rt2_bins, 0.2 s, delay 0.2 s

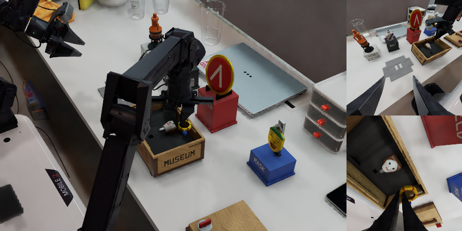R 365 -75 113, 1 -1 -100, 81 -58 1, 7. L 247 268 200, 73 -43 -53, -51 -86 0, 59. Camera -118 -784 890, 41 63 -66, 84 -55 0

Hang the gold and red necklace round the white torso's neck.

0 128 128 128 128 128 128 255 128 128 128 128 128 128 79
